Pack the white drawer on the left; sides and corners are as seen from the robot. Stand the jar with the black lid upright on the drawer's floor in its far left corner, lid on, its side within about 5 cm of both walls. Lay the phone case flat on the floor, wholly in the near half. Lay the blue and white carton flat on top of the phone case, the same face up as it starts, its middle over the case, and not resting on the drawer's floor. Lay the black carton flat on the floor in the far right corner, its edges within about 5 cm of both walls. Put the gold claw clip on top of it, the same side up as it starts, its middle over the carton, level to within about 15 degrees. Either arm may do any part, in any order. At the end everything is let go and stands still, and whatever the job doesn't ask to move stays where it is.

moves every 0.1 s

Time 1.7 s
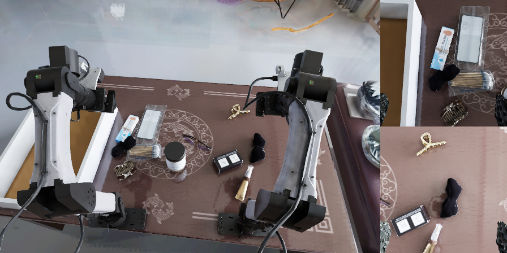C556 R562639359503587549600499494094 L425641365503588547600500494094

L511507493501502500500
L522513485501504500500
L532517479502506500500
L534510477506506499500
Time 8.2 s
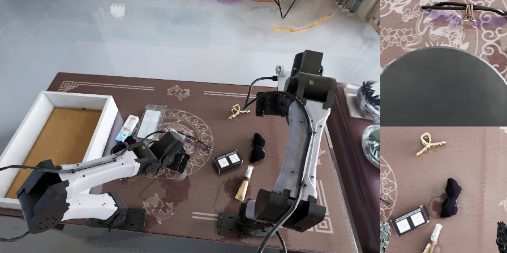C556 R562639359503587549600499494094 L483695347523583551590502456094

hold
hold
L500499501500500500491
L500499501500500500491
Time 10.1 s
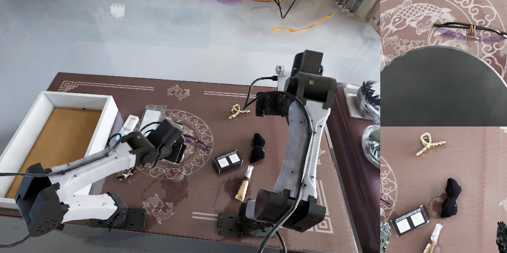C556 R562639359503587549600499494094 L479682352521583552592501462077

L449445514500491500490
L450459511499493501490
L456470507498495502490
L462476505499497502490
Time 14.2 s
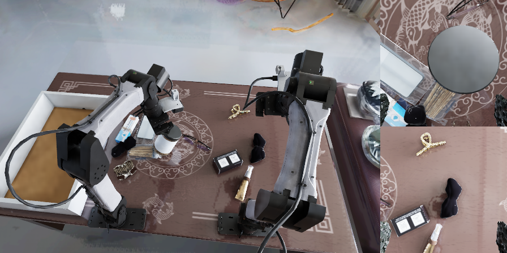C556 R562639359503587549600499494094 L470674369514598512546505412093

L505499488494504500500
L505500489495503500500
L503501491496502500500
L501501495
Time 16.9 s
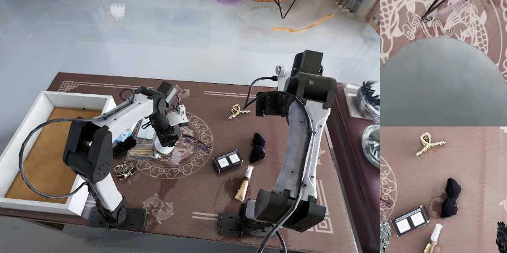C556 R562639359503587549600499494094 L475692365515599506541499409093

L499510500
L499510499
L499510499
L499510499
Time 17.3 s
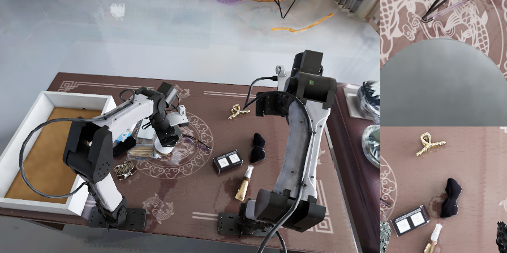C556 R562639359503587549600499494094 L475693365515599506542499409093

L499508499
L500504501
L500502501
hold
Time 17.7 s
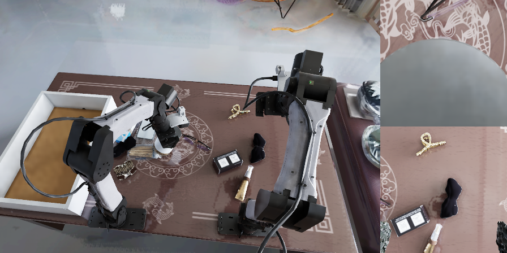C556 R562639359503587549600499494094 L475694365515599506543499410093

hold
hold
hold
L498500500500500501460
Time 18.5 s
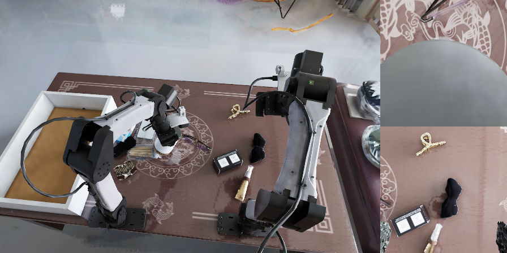C556 R562639359503587549600499494094 L475694365515599506543500410076

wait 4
L500485500
L500470500
L487452506501494498490
L474438510503488495490
L459437512504481494490
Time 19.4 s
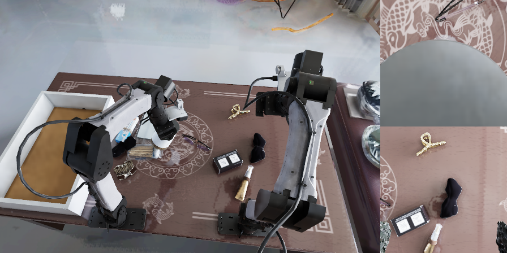C556 R562639359503587549600499494094 L472685369513599508548501412076

L448436511504477492490
L451441508506478491490
L458448506506481490490
L465457503506484490490
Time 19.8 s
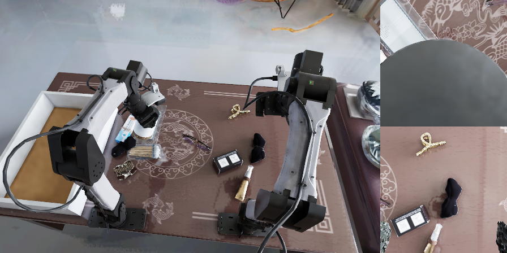C556 R562639359503587549600499494094 L454674374514598515568502427076

L466463505507485491490
L465465508509485492490
L463464510511485493490
L474465508511490494490
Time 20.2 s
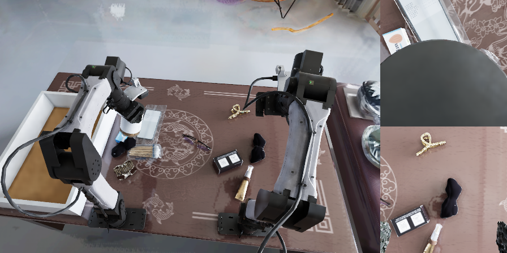C556 R562639359503587549600499494094 L441671376513597518580501439076

L474467509511490494490
L471470511512490494490
L464471513513488495490
L471472511512491496490
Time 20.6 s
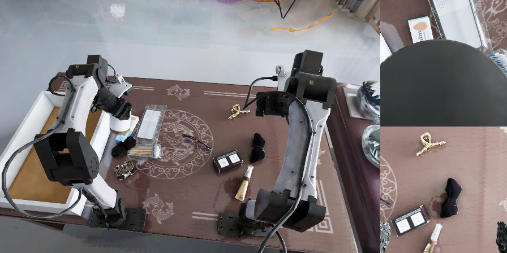C556 R562639359503587549600499494094 L430669377512597522587501451076

L472473514513492496490
L470473519515491496490
L462474523516488496490
L469476522515491497490
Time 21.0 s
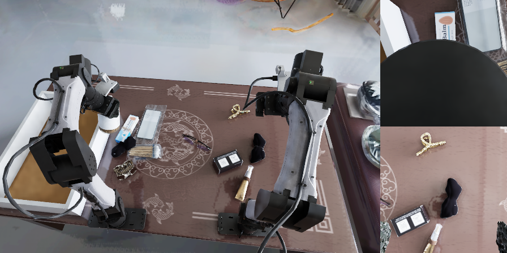C556 R562639359503587549600499494094 L419668379509596527593501463076

L470477524515492498490
L468480526515491497490
L460481529515488497490
L467481526514490498490
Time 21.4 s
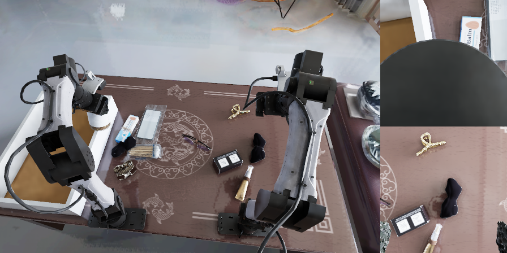C556 R562639359503587549600499494094 L408668382506595532596502474076

L467479527515490498490
L465478527515489498490
L457477529516487498490
L463478526515489499490
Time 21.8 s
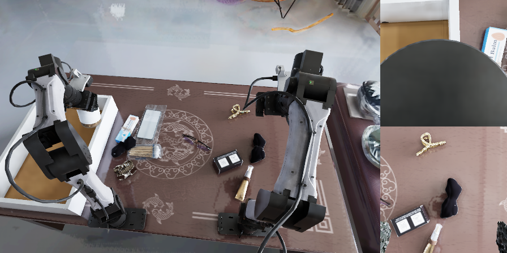C556 R562639359503587549600499494094 L397668385503593537599502486076

L464478526515489500490
L463477527515489500490
L455476529516487500490
L461477526515489500490
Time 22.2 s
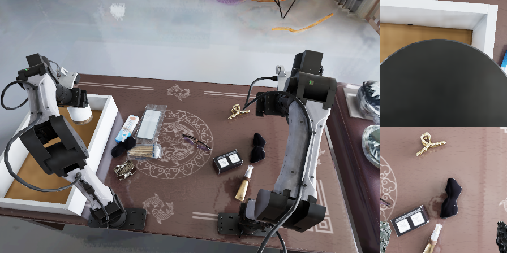C556 R562639359503587549600499494094 L386669389498592540600502499076

L461479525515489500490
L460479526516489500490
L453479529516487501490
L460478525515489501490
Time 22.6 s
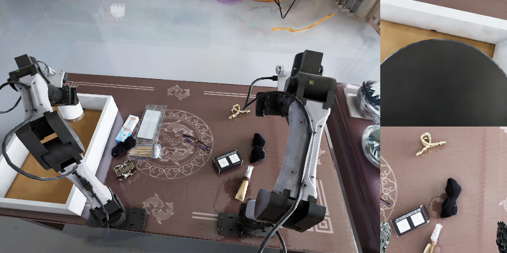C556 R562639359503587549600499494094 L375670392494590543599501512076

L460482525515489502490
L459486525516488502490
L452489527516486503490
L460486523515489503490
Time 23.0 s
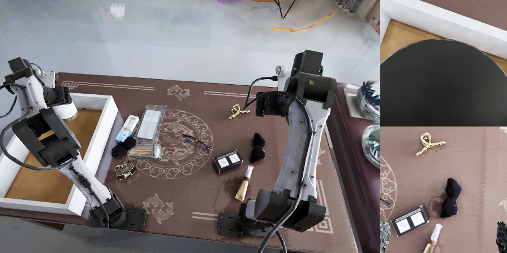C556 R562639359503587549600499494094 L367674395490589545597499523076

L462490523514492505490
L463494522514494506490
L459502523513495506490
L464502519511496505490
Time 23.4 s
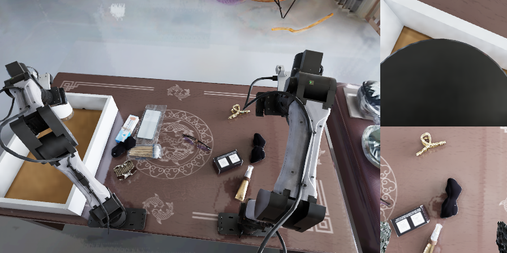C556 R562639359503587549600499494094 L359678399486587548596499530076

L466509517510496505490
L469510517511496505490
L469511517511496506490
L472508514510497505490
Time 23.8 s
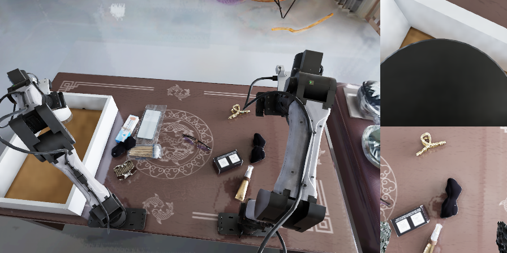C556 R562639359503587549600499494094 L353688401484586549594498533076

L475507512509498505490
L478502511509498505490
L480500511509498505490
L482498511509498505490
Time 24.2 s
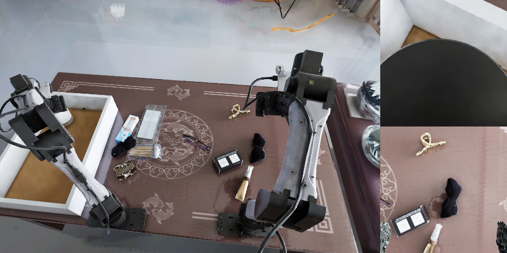C556 R562639359503587549600499494094 L350694402483585550594499534076

L483497509508499504490
L484496508508499504490
L485499506507499504490
L487502505506499503490
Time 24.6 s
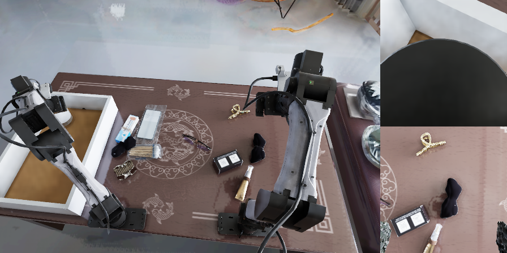C556 R562639359503587549600499494094 L349694403481583552594500535076

L489505504505499503490
L490506502504499502490
L491506501503499501490
L492506499
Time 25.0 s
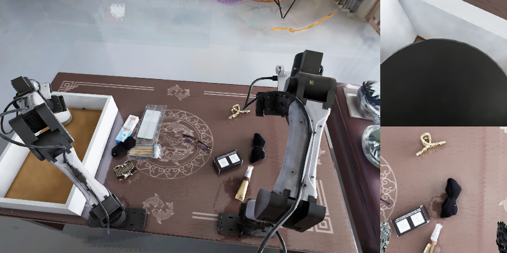C556 R562639359503587549600499494094 L348695404480582554594500535076

L492506499
L492506499
L492506499
L492506499
L493505498
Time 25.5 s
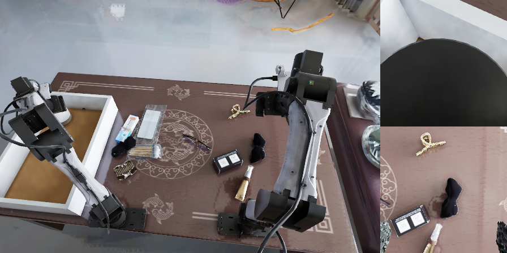C556 R562639359503587549600499494094 L347695404479581555594500535076

L495505498
L497505498
L499505498
L500504498
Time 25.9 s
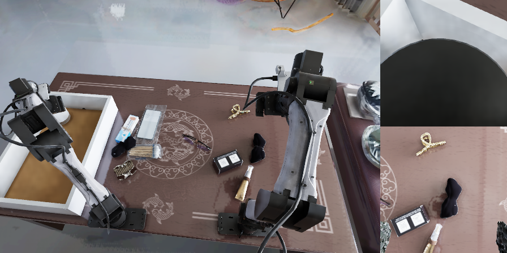C556 R562639359503587549600499494094 L346695404479580556594500535076

L501504498
L501504498
L501504498
L501504498
L502504498
L501504498
L501504498
L501503498
L502503498
L502503498499500499519
L501503498499500500519
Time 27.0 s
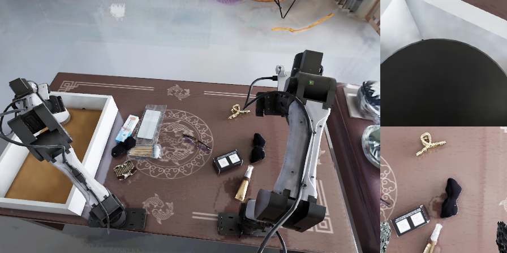C556 R562639359503587549600499494094 L346697404479581555593500536084

L501503498499500500517
L500490503
L498481506504501502500
L498481506504501502500
L499482506504501502500
L498482505504501502500
L498482505504501502500
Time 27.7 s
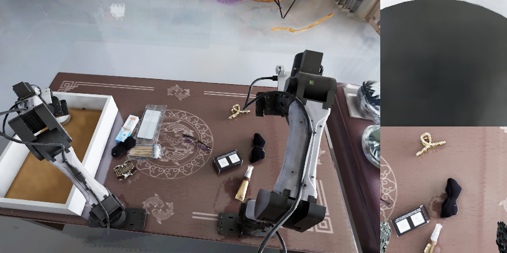C556 R562639359503587549600499494094 L347701402481583552593499536093

L499483505504501502500
L498483505504501502500
L498484505504501502500
L499485505504501502500
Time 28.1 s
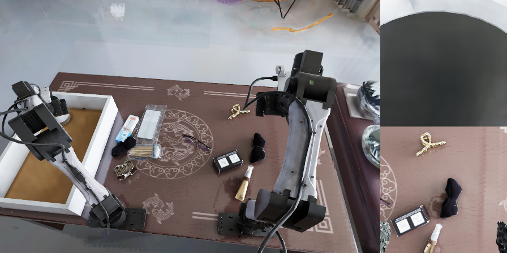C556 R562639359503587549600499494094 L346699403480583553593499536093

L499488503503500502500
L499491502
L499496502
hold
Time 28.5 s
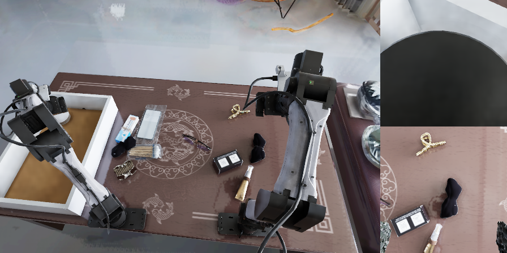C556 R562639359503587549600499494094 L346696403479581555593500536093

L500502501
L500502501
L500502501
L500502501
L500502501
L500502501
L500503500
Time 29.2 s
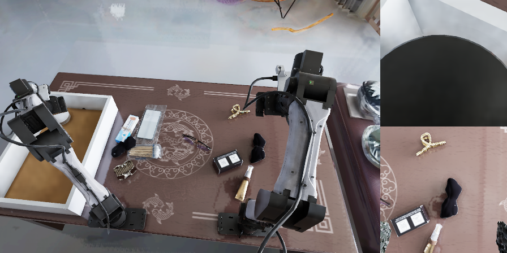C556 R562639359503587549600499494094 L346696404479581555593500536093

L501503500
L501503499
L503490493
L505477485
L510457480497502499500
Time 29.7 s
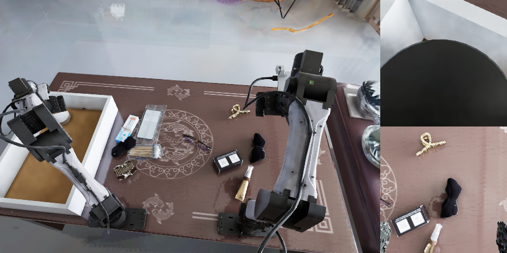C556 R562639359503587549600499494094 L346694404478580556593500536093

L513441474495504498500
L525455477493506497500
L538474482491507497500
L551497484489508495500
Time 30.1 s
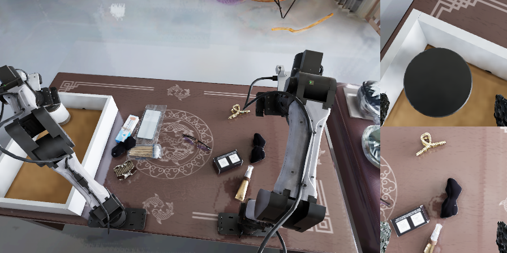C556 R562639359503587549600499494094 L351676399478580556594502533093

L545510488488507494500
L547517488487507495500
L545518486487506496500
L549516484487506497500
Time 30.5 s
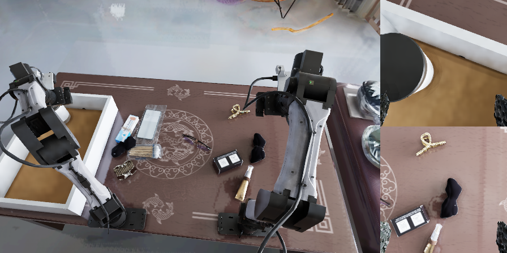C556 R562639359503587549600499494094 L364678399486584552597501525093

L540510486489505498500
L539508487490504499500
L540511485489504499500
L547514484487504498500
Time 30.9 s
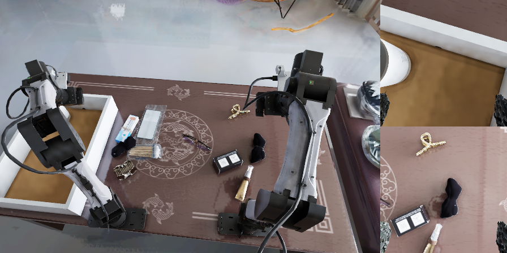C556 R562639359503587549600499494094 L377678400489587549598502518093

L538513485488503498500
L537512485489503498500
L538513482488502498500
L545513482487503499500
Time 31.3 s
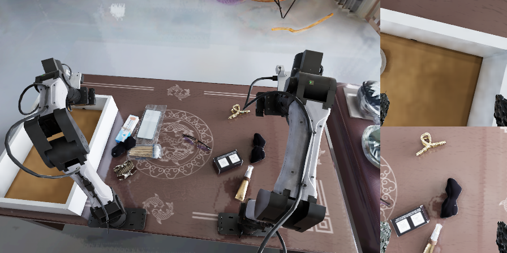C556 R562639359503587549600499494094 L388679400493589545599502512093

L538511484488503499500
L537511483488503499500
L536513481487502499500
L542514480486503499500
